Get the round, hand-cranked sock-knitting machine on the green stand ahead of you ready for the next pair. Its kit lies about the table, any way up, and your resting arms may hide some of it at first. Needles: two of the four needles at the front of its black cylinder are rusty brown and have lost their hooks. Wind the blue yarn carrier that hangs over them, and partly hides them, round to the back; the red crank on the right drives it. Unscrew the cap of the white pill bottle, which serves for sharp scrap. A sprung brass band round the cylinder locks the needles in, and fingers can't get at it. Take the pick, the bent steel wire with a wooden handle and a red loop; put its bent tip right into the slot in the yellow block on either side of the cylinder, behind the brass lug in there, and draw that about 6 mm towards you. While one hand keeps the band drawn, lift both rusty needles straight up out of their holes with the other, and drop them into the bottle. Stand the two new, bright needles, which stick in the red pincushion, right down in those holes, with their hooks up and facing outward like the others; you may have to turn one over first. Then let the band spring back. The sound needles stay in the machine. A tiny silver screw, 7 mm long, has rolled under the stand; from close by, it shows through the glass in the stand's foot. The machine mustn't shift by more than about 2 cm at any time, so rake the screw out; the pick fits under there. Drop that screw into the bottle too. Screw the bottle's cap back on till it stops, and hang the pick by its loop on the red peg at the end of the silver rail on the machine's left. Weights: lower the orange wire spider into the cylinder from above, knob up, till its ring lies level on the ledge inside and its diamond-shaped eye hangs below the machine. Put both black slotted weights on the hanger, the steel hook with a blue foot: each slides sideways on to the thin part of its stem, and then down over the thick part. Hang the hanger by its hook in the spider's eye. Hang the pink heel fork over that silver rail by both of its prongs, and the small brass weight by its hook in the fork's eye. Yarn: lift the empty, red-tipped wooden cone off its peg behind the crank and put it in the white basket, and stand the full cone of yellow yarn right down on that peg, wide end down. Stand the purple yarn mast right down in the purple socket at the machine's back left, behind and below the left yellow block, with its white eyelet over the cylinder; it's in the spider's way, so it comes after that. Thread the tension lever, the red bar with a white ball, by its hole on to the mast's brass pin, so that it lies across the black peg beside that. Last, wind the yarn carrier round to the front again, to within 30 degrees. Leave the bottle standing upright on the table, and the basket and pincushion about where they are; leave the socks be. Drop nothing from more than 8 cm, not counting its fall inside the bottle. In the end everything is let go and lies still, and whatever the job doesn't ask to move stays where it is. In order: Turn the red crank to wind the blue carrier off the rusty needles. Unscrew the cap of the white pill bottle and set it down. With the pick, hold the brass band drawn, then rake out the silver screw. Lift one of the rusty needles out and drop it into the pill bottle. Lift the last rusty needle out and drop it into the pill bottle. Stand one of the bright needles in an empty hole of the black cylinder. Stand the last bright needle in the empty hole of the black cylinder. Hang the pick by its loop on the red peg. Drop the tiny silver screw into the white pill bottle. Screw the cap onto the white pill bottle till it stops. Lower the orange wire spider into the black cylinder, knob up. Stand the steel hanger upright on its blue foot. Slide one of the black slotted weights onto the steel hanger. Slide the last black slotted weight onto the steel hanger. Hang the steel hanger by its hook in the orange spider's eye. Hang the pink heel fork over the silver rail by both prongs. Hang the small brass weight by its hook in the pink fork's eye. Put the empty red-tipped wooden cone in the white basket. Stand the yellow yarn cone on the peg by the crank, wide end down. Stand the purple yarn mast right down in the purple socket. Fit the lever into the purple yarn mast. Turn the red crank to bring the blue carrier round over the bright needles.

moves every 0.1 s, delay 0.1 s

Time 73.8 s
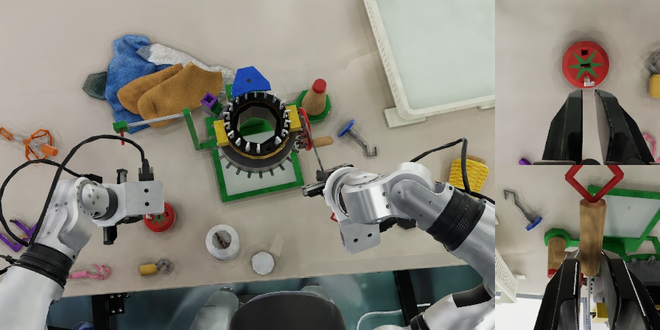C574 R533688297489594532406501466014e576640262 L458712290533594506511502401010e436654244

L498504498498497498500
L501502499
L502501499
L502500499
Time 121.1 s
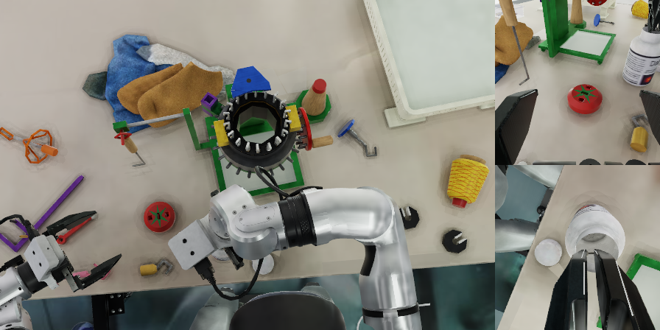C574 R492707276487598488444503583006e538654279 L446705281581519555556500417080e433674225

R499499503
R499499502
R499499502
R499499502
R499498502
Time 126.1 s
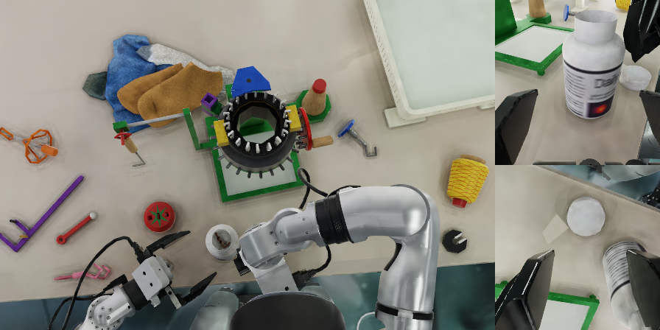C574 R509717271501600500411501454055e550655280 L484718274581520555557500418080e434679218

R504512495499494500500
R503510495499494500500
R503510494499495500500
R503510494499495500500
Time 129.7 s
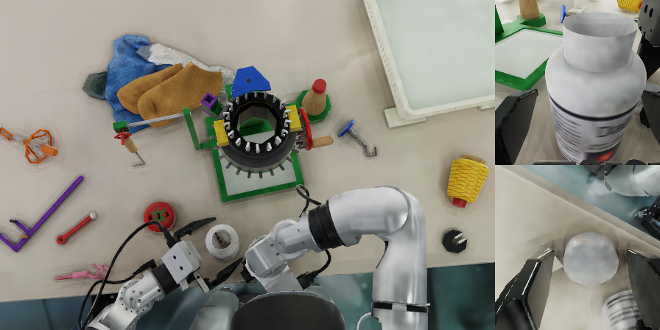C574 R510731269501600499417501444055e549664281 L495720280581520555556500417080e437688222

hold
hold
R500500500500500500460 L500500500500500499460
R500500500500500500460 L500500500500500499460
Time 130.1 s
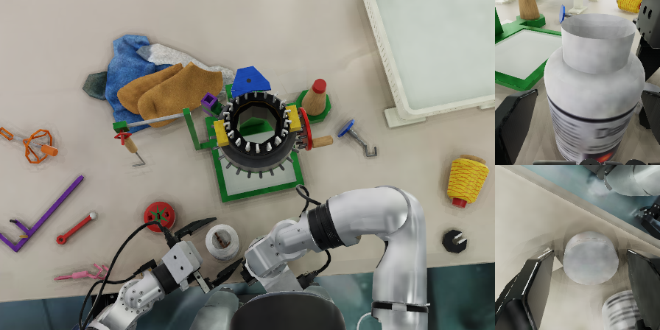C574 R510731269501600499417501444041e549664281 L495720280581520555556500417067e437688222

R500500500500500500460 L499500500500500499460
R500500500500500500463 L499500500500500500460
R500500500500500500463 L500500500500500500460
R500500500500500500463 L500500500500500500460
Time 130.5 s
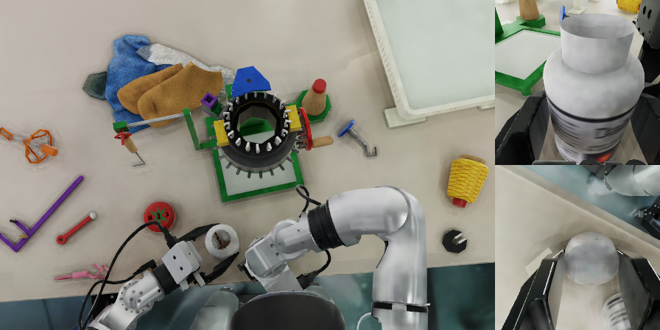C574 R510731269501600499417501444038e549663281 L495720280581519555556500417056e437688222

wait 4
R500485500
R500470500
R499472499
R498471496
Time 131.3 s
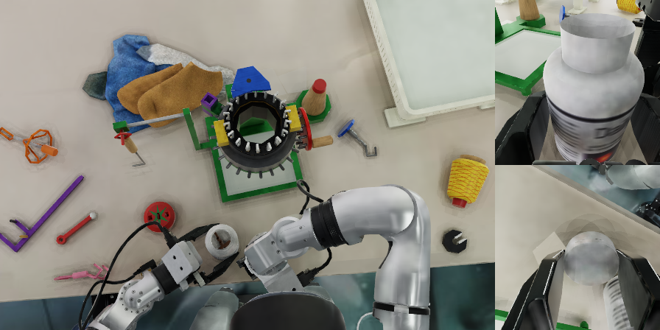C574 R510724270501600501417501445038e549659280 L495720280581519555556500417056e437688222

R497466498
R496458500499501500490
R488461503
R481466507498502500490
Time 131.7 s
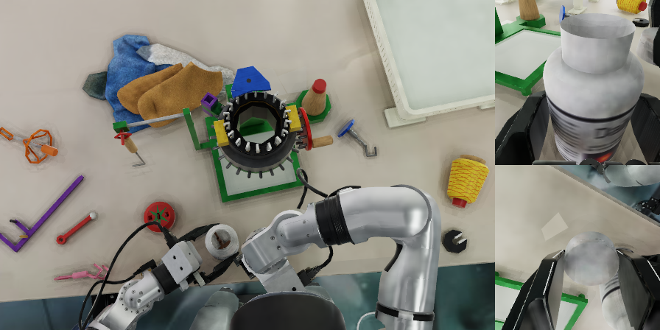C574 R508712270501600501417501445038e549652279 L495720280581519555556500417056e437688222

R477470510498503501490
R484479507499503501490
R484488508
R482494508
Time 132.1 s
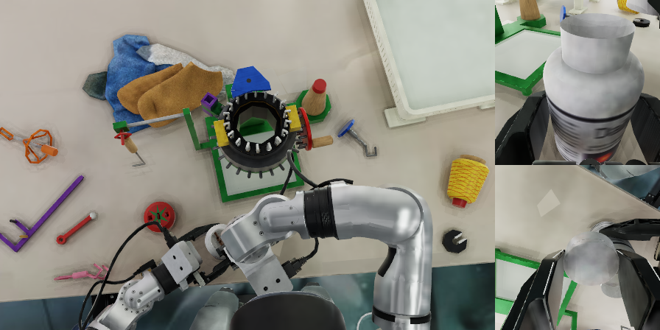C574 R502705273502600500415502447038e544649278 L495720280581519555556500417056e437688222

R482496509
R486497508
R489497507e488495497
R491498506e490493496
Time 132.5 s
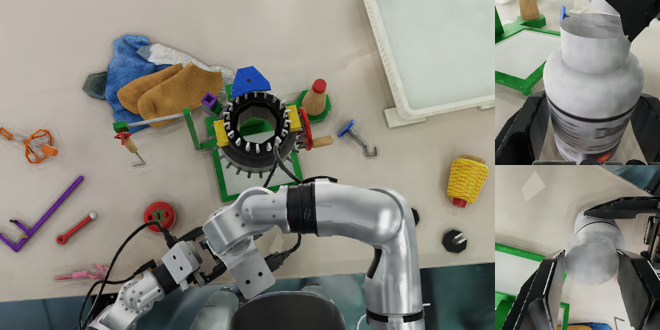C574 R496704275501600500415501447038e539649278 L495720280581519555556500417056e437688222

R492498505
R492499505
R492497505
R493497505
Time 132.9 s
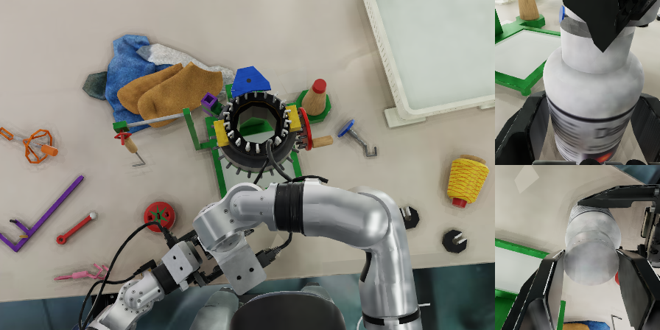C574 R493705277501600500416501447038e536648277 L495720280581519555556500417056e437688222

R496497503
R498497502
R499497501
R499497501
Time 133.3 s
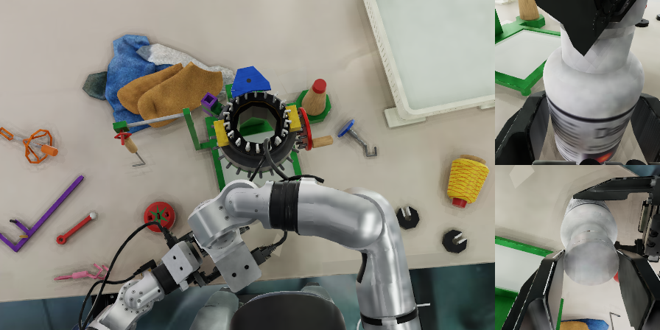C574 R492704277501600500415501447038e535649277 L495720280581519555556500417056e437688222

R499498500
R500498500
R500498500
R500498501
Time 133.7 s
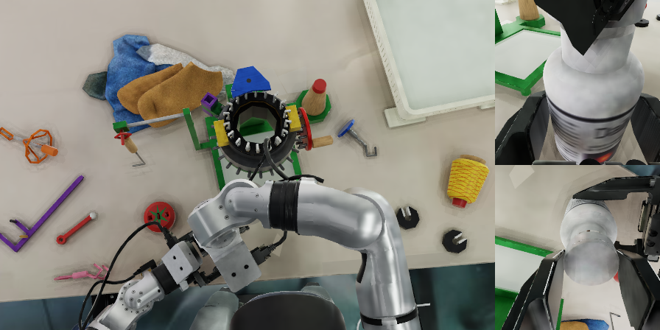C574 R492704277501600499415501447038e535649277 L495720280581519555556500417056e437688222

R500498501
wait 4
R500501500
R500503499
R501504499500501500490
R502505499
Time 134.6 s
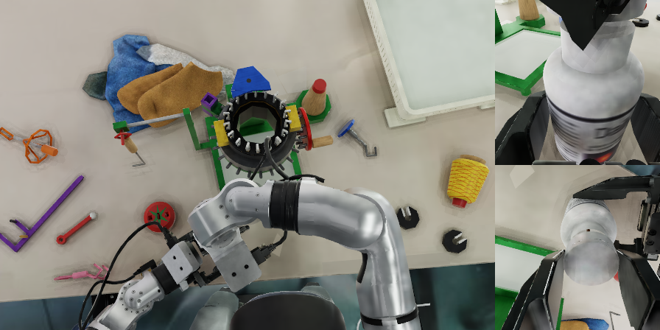C574 R492704277501600499415500447038e535649277 L495720280581519555556500417056e437688222

R501505500
R501504500
R501504500
R501503500
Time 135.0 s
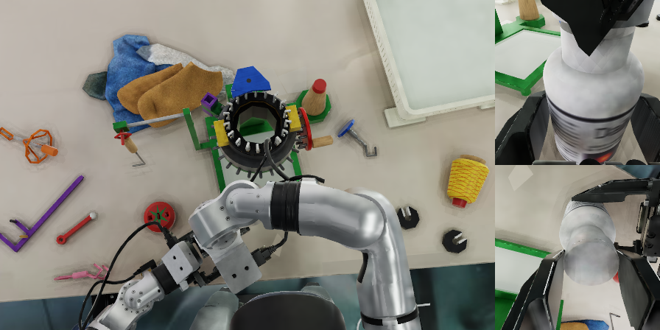C574 R492704277501600499415500448038e535649277 L495720280581519555556500417056e437688222

R501503500
R501503500
R501502500
hold
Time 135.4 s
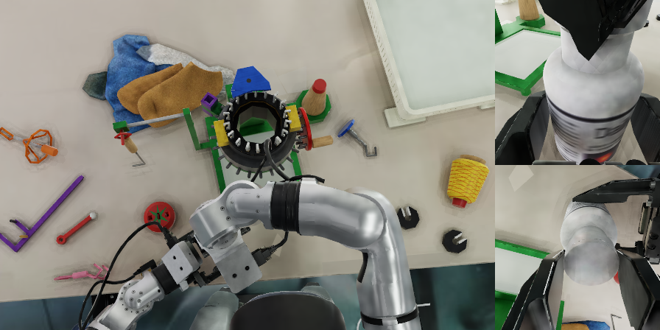C574 R493705277501600499415500448038e535649277 L495720280581519555556500417056e437688222

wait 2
R500503500
R500505500
R500507500
R500508500
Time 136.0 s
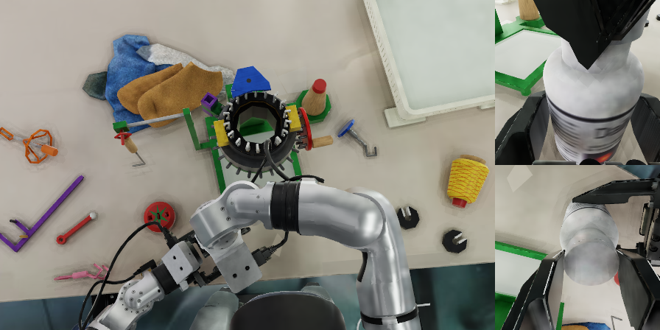C574 R492707277501600499415500448038e535650277 L495720280581519555556500417056e437688222

R500508499
R501508499
R501505500
R501502500
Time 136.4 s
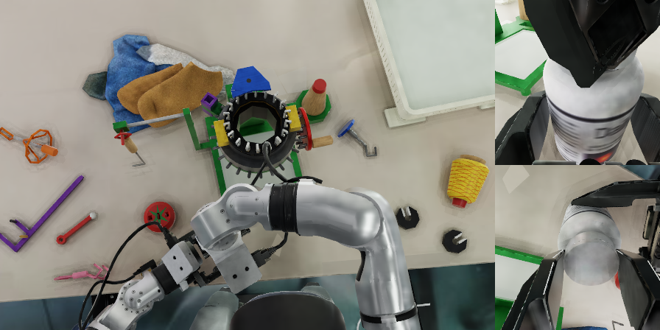C574 R492709277501600499414500448038e535651277 L495720280581519555556500417056e437688222

hold
hold
R500501500499508500490
R500501500499516500490
R500501500499522500490
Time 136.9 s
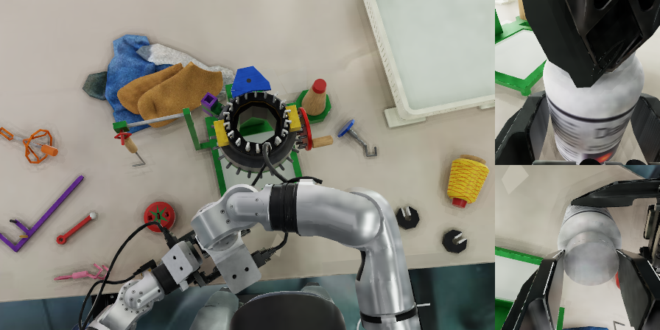C574 R492709277501600499411500453038e535651277 L495720280581519555556500417056e437688222

R501501500500523500490
R501501500500523500490
R501501500500523500490
R501501500499523500490
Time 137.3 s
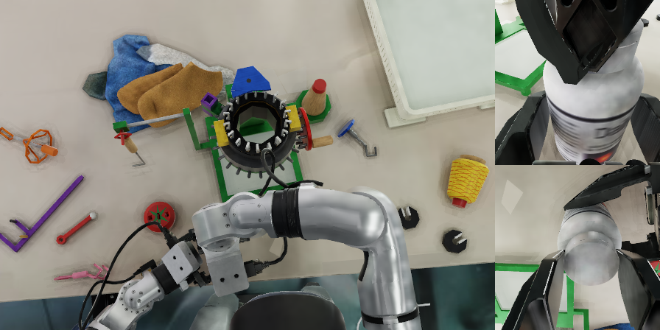C574 R492709277500600500402500478038e536649277 L495720280581519555556500417056e437688222

R501501500499523500490
R501501500499523500490
R501501500499524499490
R501500500499524499490
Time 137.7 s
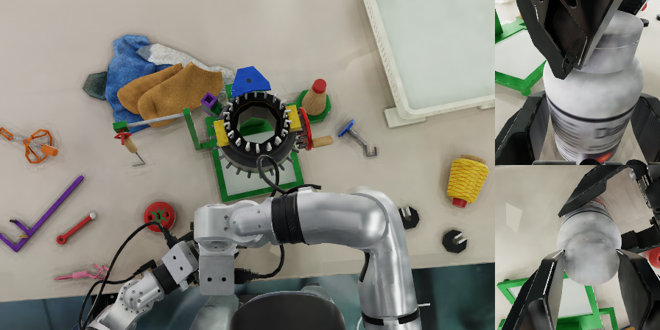C574 R492709277499600499400499505038e536648277 L495720280581519555556500417056e437688222

R501500500500523499490
R501500500500523500490
R501500500500523500490
R501500500499523500490
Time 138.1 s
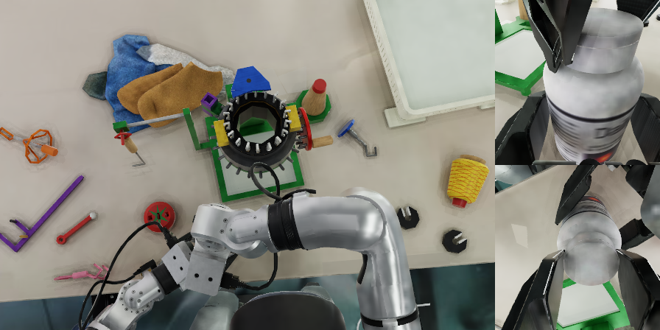C574 R492709277498600499405499532038e535648276 L495720280581519555556500417056e437688222

R501500500499523499490e496505501
R501500500500523499490
R500500501500524500490
R501500500500524500490
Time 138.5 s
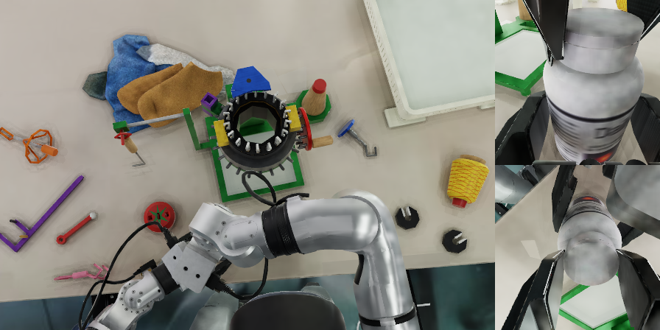C574 R491709276499600499417499556038e533649276 L495720280581519555556500417056e437688222

R501500500499524500490
R501500500499523500490
R500500501500524500490
R500500501500516500490
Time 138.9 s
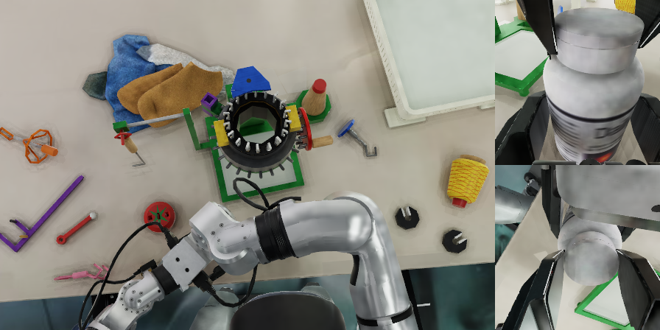C574 R491709276499600499434500575038e531650276 L495720279582519553554500416056e437688222

R500500502500510500490 L499500502
R501500502500504501490 L499500502
R501500502 L499500502
L499500502
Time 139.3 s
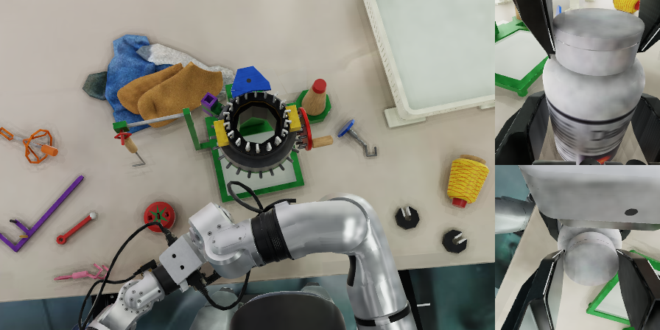C574 R491709276498600500439499579038e530651276 L495720280582519554555500416056e437688222

hold
hold
hold
hold
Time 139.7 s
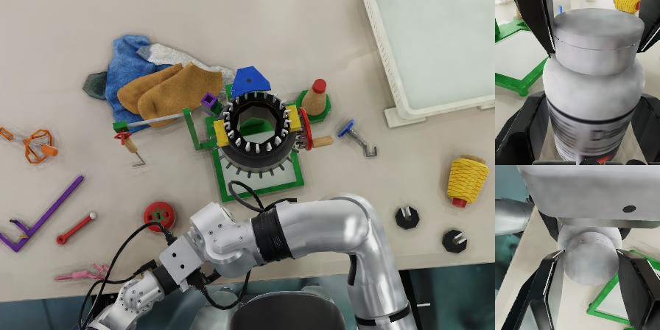C574 R491709276498600500440499580038e530651276 L495720280582519554555500417056e437688222

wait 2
R501500500500500499519 L500500500500500500526
R501500500500500499519 L500500500500500500526
R500500500499500500516 L501500498500501500521
R497499499 L503499496501504500500
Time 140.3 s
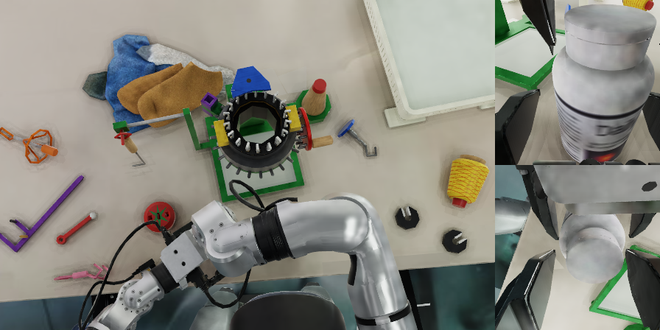C574 R492709277499600500442499581055e531651276 L494721281580520557558500419080e437688222

R497499499 L503499497
R498499499 L502499498
R502486500501497500500 L488496491
R505473501501496499500 L475494484
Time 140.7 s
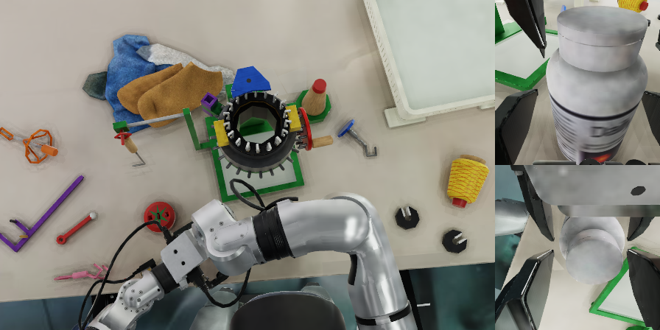C574 R492708277499600499441500581055e531650276 L494721279581520555556500417080e437686221

R504475500501497499500 L476493487
R515487503502492498500 L473491501502500503500
R528494508504487497500 L467492508501501507500
R529497511506486497500 L468495509500500507500
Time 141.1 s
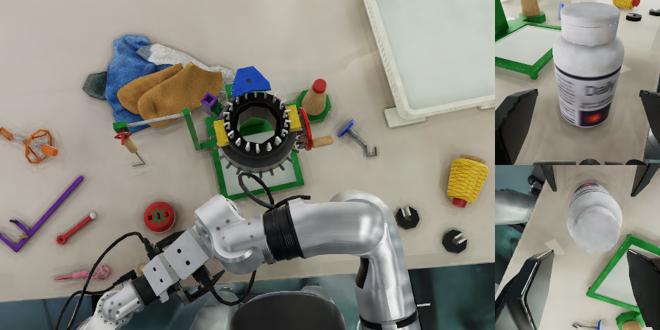C574 R497701279500600502436499577055e536644275 L484719276581524553554503416080e434679220

R526500509506485496500 L470495516501500509500
R526501510505485496500 L469497523501501512500
R529500512506485496500 L465498527501501514500
R530501513506484495500 L464499527500501515500
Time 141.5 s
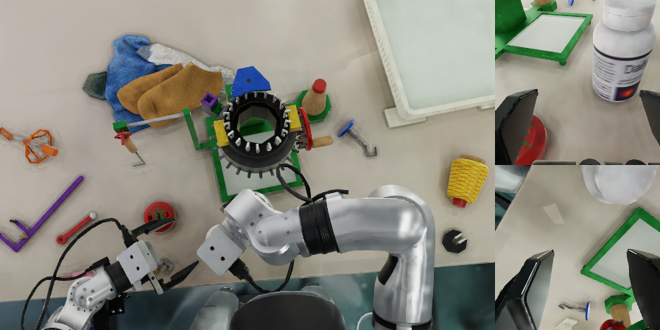C574 R507701283502600508424497565055e547642275 L474717281579534551550510414080e433673224

R530502513507483495500 L462500527499501516500
R526502512506485495500 L466499524499501515500
R526504512506484495500 L465499524499500516500
R528504514507483494500 L463499525500501517500
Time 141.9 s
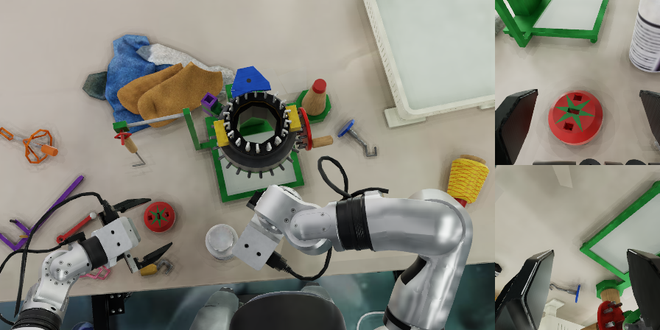C574 R517701288504599515414496551055e556641273 L463717289574547547545517412080e432672229

R525504513506485495500 L467500522500501516500
R526506512506483493500 L465502520499500517500
R528507514506482493500 L463502520498501519500
R522506511505486494500e518508495 L470500517499500515500
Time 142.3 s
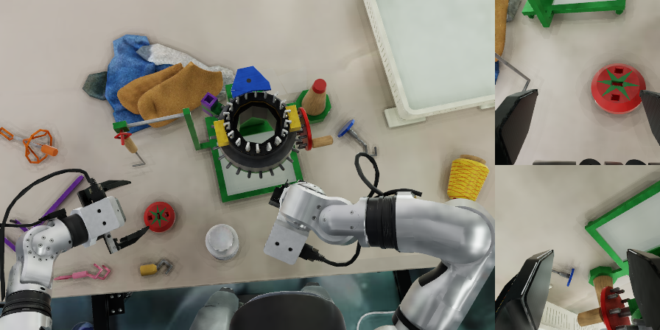C574 R527702294507597524406498534055e564641271 L453716297566561544536526410080e433673234

R521507511505485494500e517509495 L469502516498500516500
R524507514506482493500 L466502518499501519500
R528507517507479492500 L462500523500501522500
R528510517507478491500 L460502519499501524500
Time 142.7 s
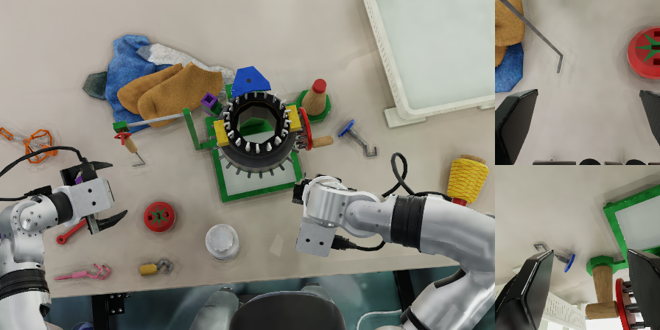C574 R535704299507594532401503516055e571644268 L444716304554573542527532409080e434675241

R526511516507478491500 L463501517498501524500
R525511516507478491500 L465501515498501524500
R523512516507478490500 L467501513499501523500
R521512516507479490500 L469502512499502523500
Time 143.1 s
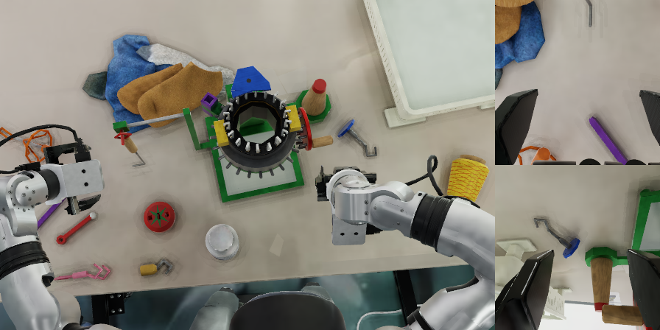C574 R544708305506590543401511491055e576646265 L433716310533586539513537408080e437674250

R518512516507479491500 L472501511499502523500
R517512516508479491500 L474500511499502523500
R514512516508479491500 L476499509499502523500
R513511517509479491500 L479498509500503523500
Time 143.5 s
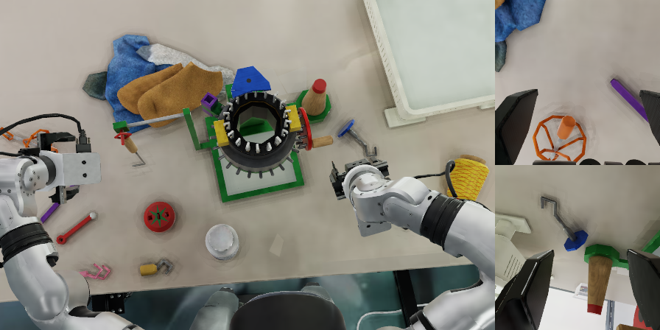C574 R549712311503585552408522469055e578648264 L425716314510593536499536407080e439672256

R511511518509480491500 L481498508500503523500
R509511518510480491500 L484496509501503523500
R506511519510480491500 L485494508501502523500
R503510519510481492500 L487493507502502521500
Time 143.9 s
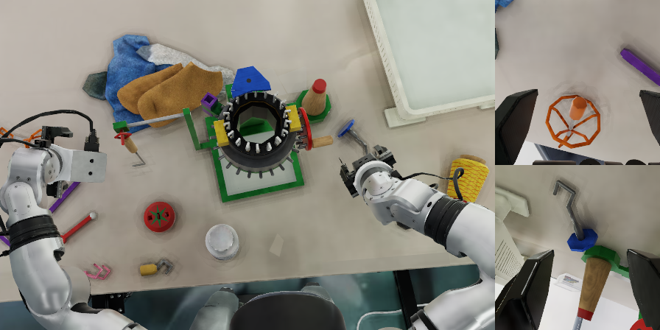C574 R553716317498579561420534452055e580651265 L421717316488593534483532407080e440672257

R501507514507486494500e502511503 L489494505502501515500
R500506511506490495500e501510502 L491494504502500511500
R498503511505491496500 L492493504502500509500
R498502512505492497500 L492493503502500509500
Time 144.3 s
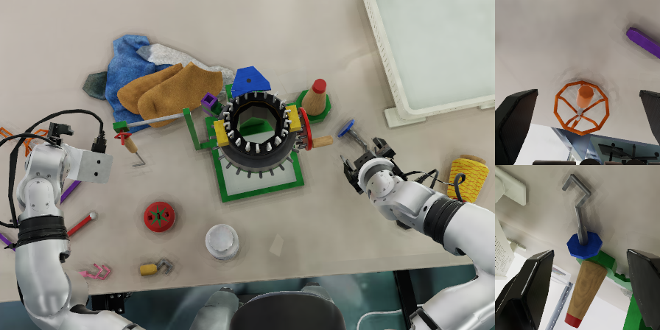C574 R554719321494575566429543444055e580654266 L420717317475591535476529407080e439672256

R497503510504493498500 L492494502502499508500
R499505508504494497500 L492494502502499507500
R499506507504494497500 L493493503502499507500
R499504506503495498500 L493493503502499506500
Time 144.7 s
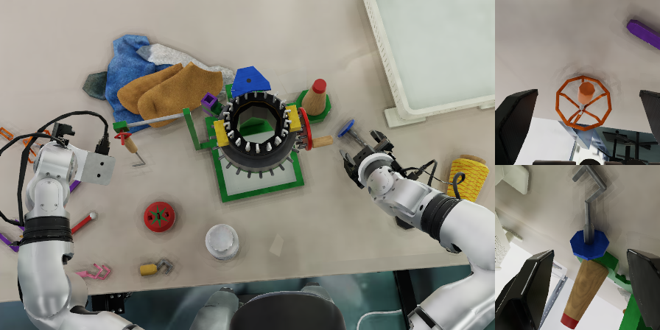C574 R554721324492572569434548442055e579656267 L419717317469588535472526408080e439672256

R498502504502496499500 L492493503502500512500
R498501502 L492493503501501518500
R498501500 L493492502502501514500
R498501500 L493492502502499507500
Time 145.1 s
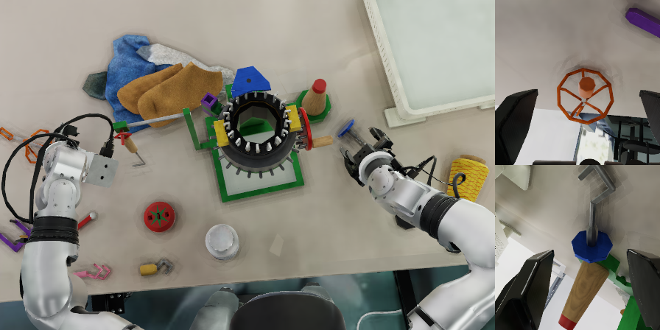C574 R554721325491571570436549441055e579657267 L418717318457583535466521408080e439673255

R498501499 L495493502502499502500
R498501499 L494493503502498502500
R498501499 L495493503502498501500
L495493503502498501500
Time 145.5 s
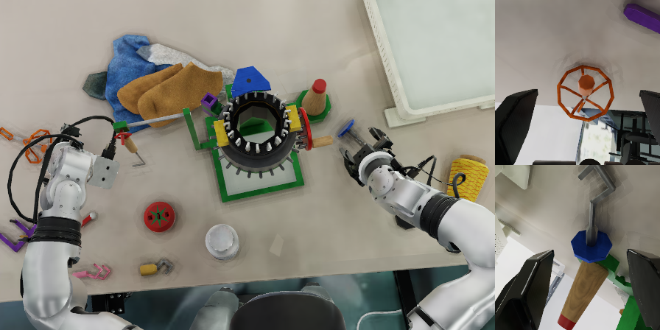C574 R554721325490571570436549441055e579657267 L417717318456583535465520408080e439673255

L497494502
L498496501
L499497501
L499498501
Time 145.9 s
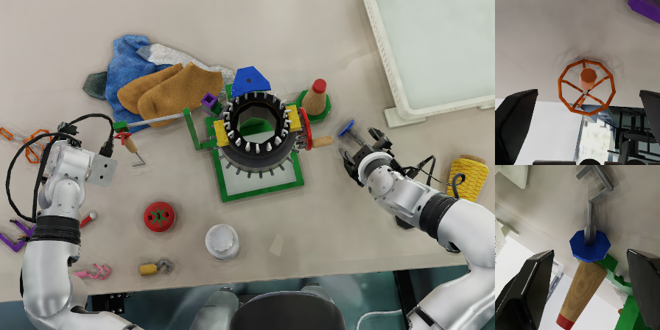C574 R553721325490571570437549440055e579657267 L417716318455582535466521408080e439672255

hold
hold
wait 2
L498502501501500500460
L497504502501500500460
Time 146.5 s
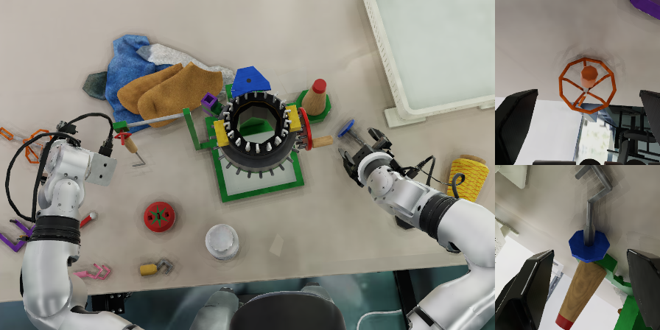C574 R553721325490571569437549440055e579657267 L417716318455582536466521408066e439672256

L496507503500500500465
L496509502499501500484
L495511503499501500494
L494512503
